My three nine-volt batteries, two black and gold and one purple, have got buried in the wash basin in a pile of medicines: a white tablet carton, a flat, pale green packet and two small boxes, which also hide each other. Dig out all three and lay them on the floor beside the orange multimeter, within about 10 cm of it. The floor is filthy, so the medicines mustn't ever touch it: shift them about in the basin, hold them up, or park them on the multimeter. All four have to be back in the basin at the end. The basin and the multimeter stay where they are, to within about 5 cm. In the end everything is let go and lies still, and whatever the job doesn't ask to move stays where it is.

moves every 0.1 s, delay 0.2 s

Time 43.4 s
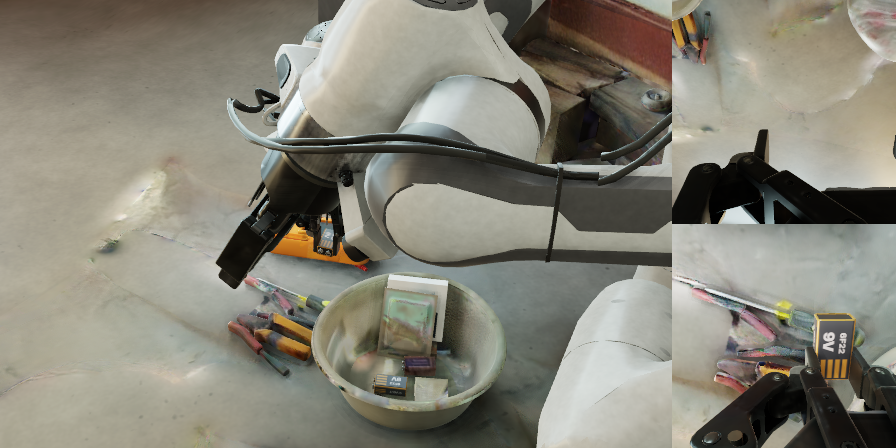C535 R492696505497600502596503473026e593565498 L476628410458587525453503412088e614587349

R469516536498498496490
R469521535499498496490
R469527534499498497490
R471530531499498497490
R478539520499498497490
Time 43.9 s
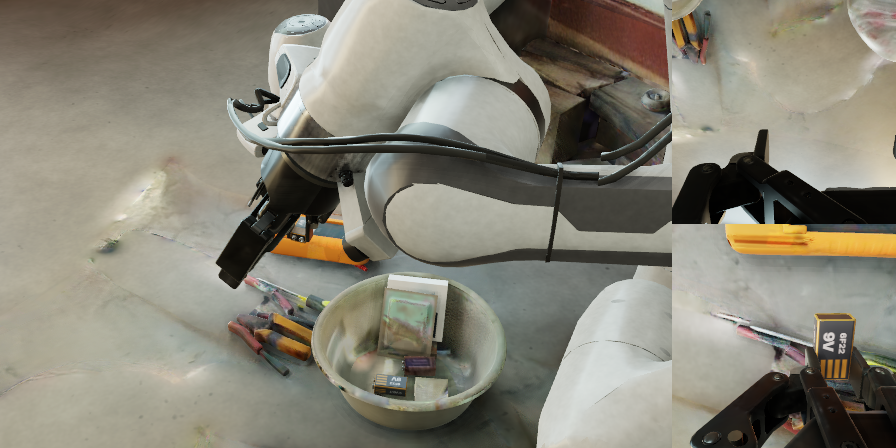C535 R481700519497600501596503471026e582571503 L476628410458587525453503412088e614587349

R484543510499498497490
R489543502499498498490
R491536499
R492531499
R493525499
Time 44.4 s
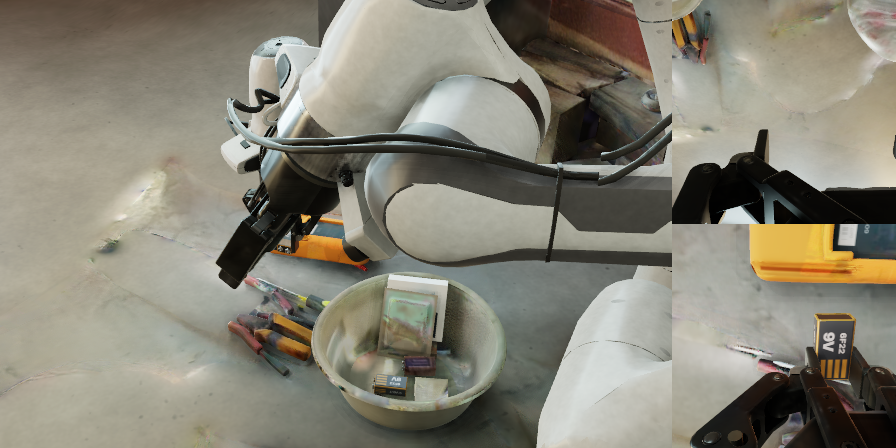C535 R476712525500600500596500470026e572579508 L476628410458587525453503412088e614587349

R494521499
R495518499
R496516499
R497516499
R498516499
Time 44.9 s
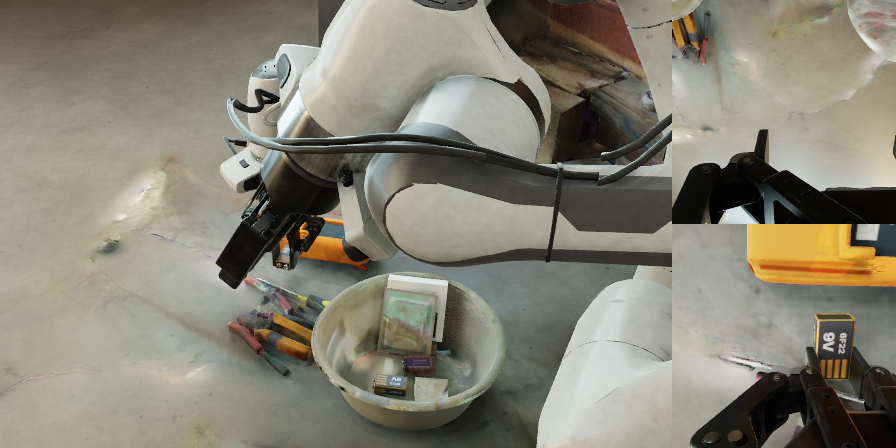C535 R476719525500600500596500471026e568582509 L476628410458587525453503412088e614587349

R498515499
R498513500
R499512500
R499509500
R498508500
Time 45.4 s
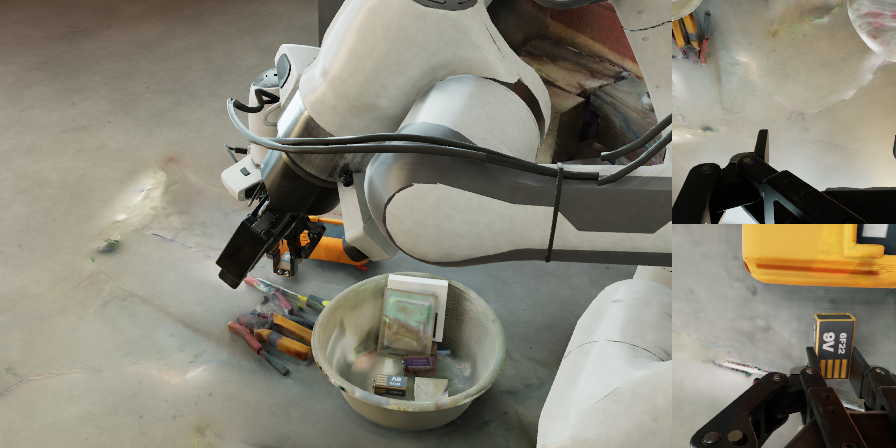C535 R476722524500600500596500472026e567584510 L476628410458587525453503412088e614587349

R498507500
R498506500
R498506500500500500525
R498506500500500500525
R498506500500500500525
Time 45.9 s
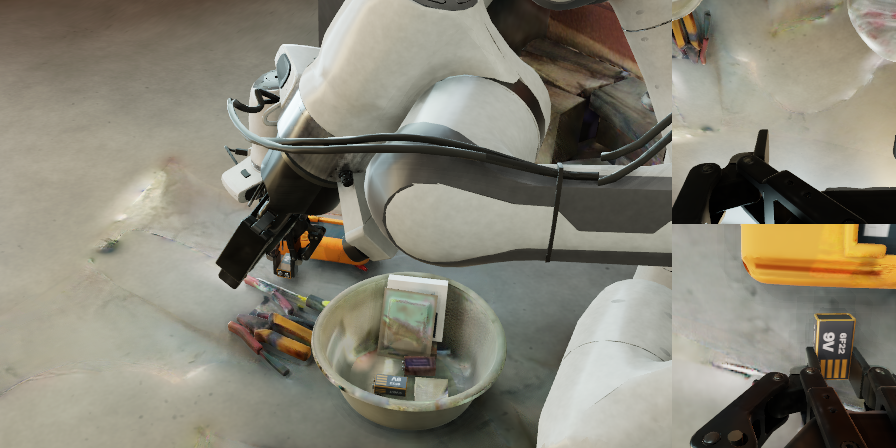C535 R476723524500600500596500472026e567584510 L476628410458587525453503412088e614587349

R498505500500500500516
R499503500500500500507
hold
hold
hold
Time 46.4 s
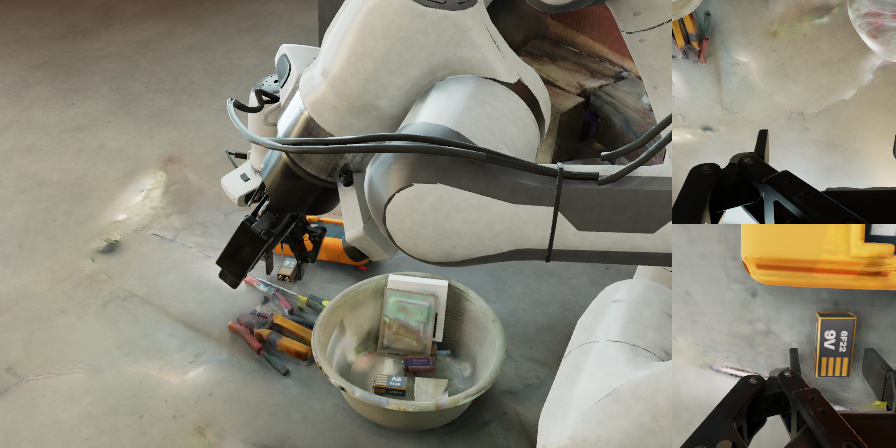C535 R475724524500600500596500472051e566585510 L476628410458587525453503412088e614587349

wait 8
R503490499
R504480499
R504466499499504500500
R505454499500509499500
R512450493499514498500
R519450487499518498500
R526460479498522498500
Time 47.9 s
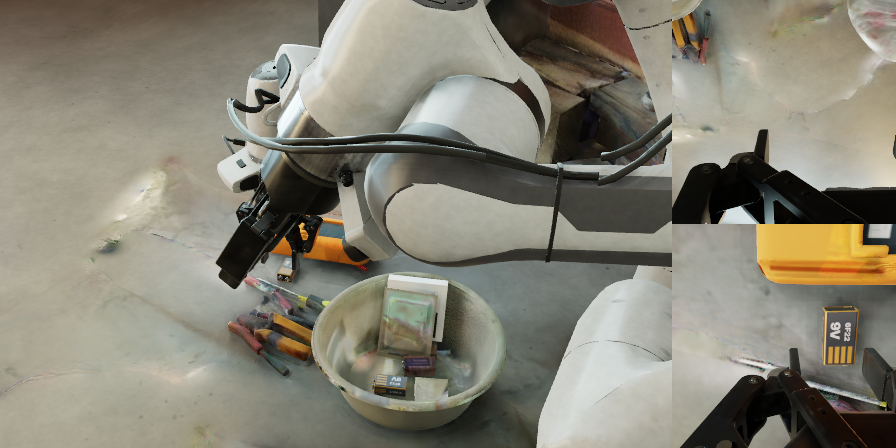C535 R473715525498600501594502466051e570581509 L476628410458587525453503412088e614587349

R533469474498525498500
R539477469498527498500
R543480466497528498500
R545481465497528498500
R545480466498529498500
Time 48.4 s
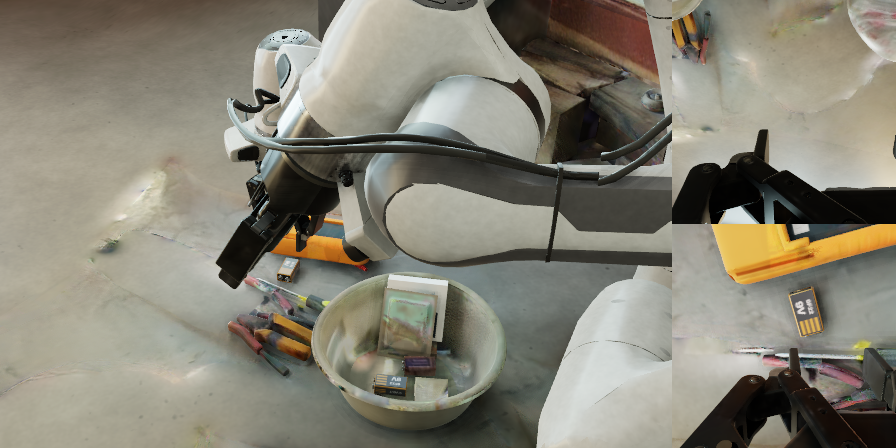C535 R480705519498600502580502440051e578574505 L476628410458587525453503412088e614587349

R544481466498529499500
R543482465498529499500
R541484463498529500500
R539485462498528500500
R537487459498525500500
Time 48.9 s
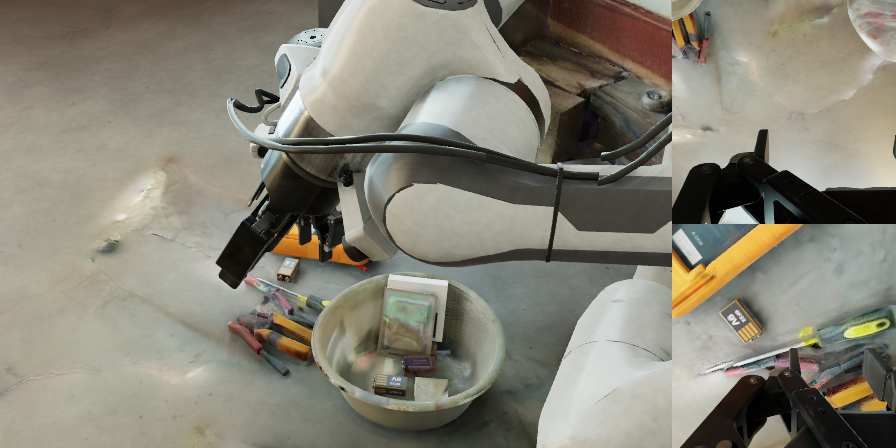C535 R490700509500600502557502418051e587568500 L476628410458587525453503412088e614587349

R536489456498523500500
R534490454498521500500
R532492452497520501500
R530494450497519501500
R528496451497519501500
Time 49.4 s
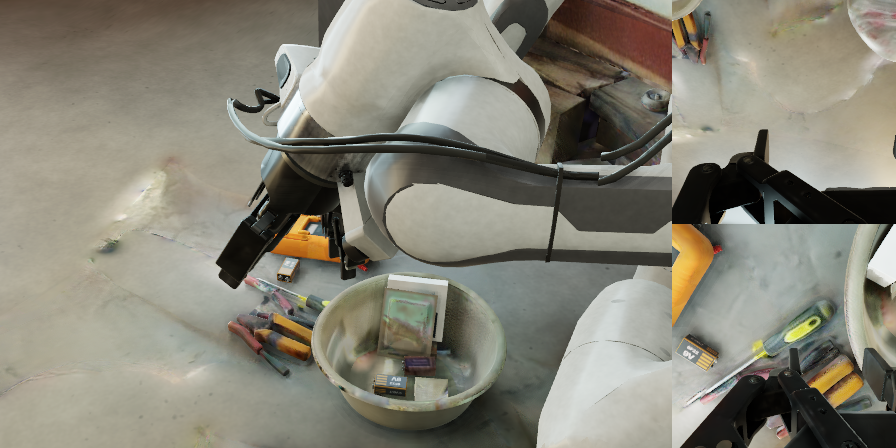C535 R501697493501600502529502404051e596563494 L476628410458587525453503412088e614587349

R527497451498519501500
R526498451498519501500
R525498451498519501500
R524508455498518501500
R522516460497517501500
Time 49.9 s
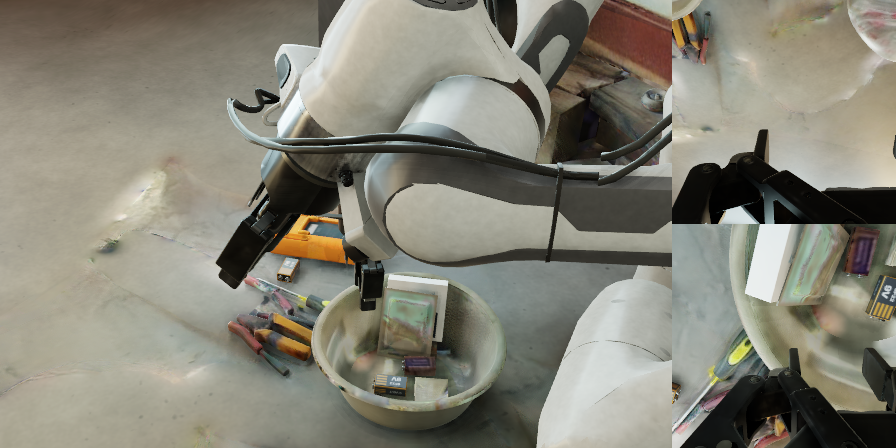C535 R509697475501600502507502400051e601562490 L476628410458587525453503412088e614587349

R520521466497515501500
R515519476498512500500
R510521484498509500500
R506522490498506500500
R504523494499504500500
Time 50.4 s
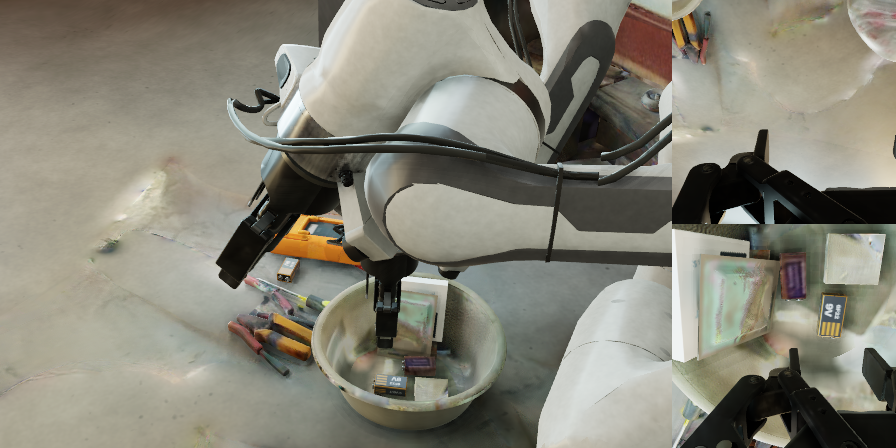C535 R514703463500600501490501401051e601562488 L476628410458587525453503412088e614587349

R504522496499503499500
R503516497
R503513497
R502511497
R502511497500502500500
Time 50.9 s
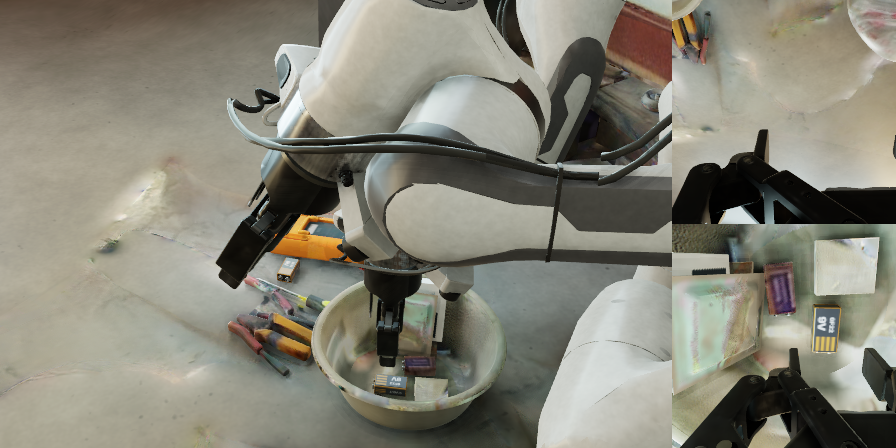C535 R515709462500600500486500401051e597564488 L476628410458587525453503412088e614587349

R502512497
R502511497
R502510498
R502509498
R501506499
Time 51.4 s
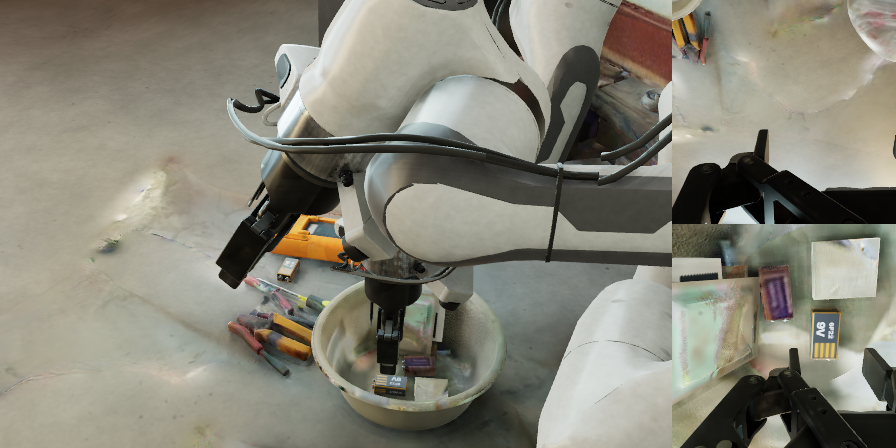C535 R516712461500600500485500401051e594564488 L476628410458587525453503412088e614587349

R501505499
R501503500
R501503500
R501503500
R501503500
R501502500
R501502500
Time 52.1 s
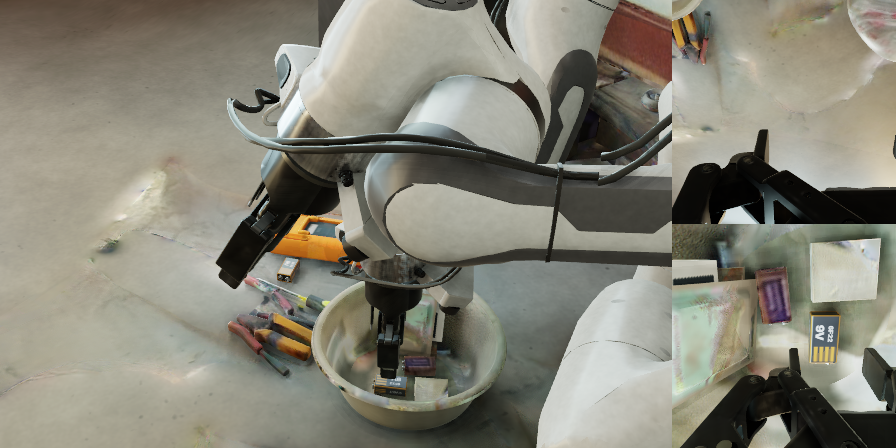C535 R516713461500600500485500401051e593565488 L476628410458587525453503412088e614587349

hold
hold
hold
hold
hold
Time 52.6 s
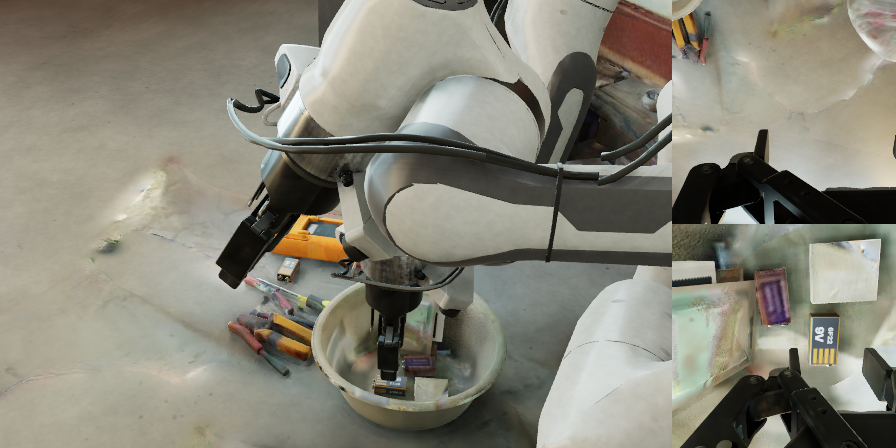C535 R516714461500600500485500401051e592566487 L476628410458587525453503412088e614587349

R498505500
R495511499
R495516499
R495519499
R496519498
R495518498
R496516498
R497515499
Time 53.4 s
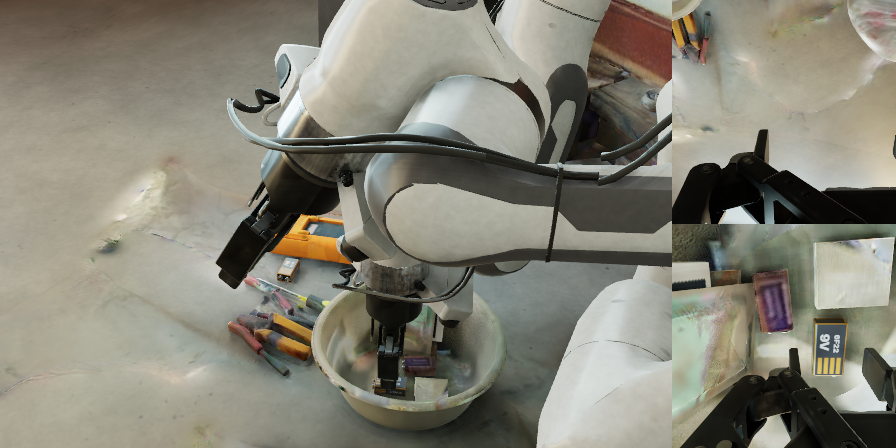C535 R516719461500600500485500401051e588567487 L476628410458587525453503412088e614587349

R497512499
R497509499
R496505499
R495502499
R495500499
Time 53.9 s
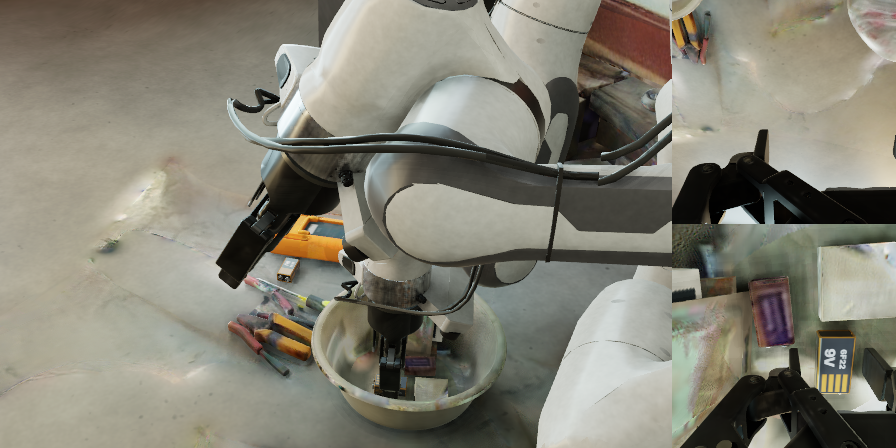C535 R517724461500600500485500401051e584569487 L476628410458587525453503412088e614587349

R495500499
R495500499500501500460
R497501500500501500460
R498501500500500500460
R500501500500500500463
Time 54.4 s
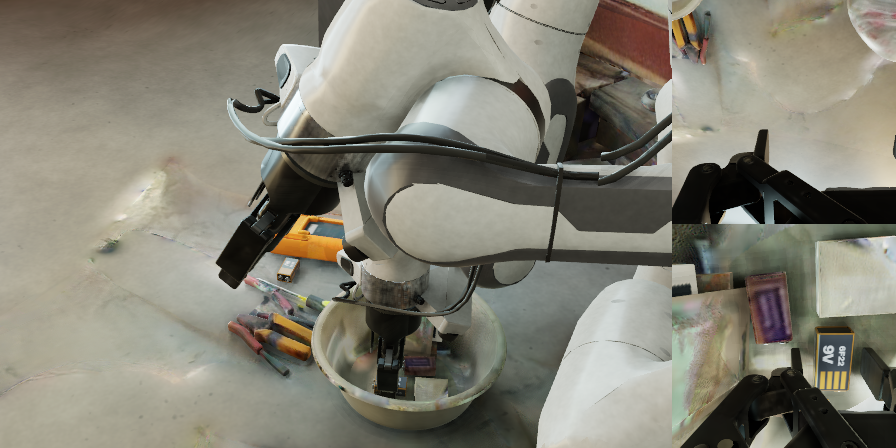C535 R516724461500600500484500401043e583569487 L476628410458587525453503412088e614587349

R501500500500500500473
R501500500500500500475
R501500500500500500475
R501500500500500500475
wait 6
R501490500
R501480500
R501461500500497500490
R501443500500494500490
R503432503500490499490
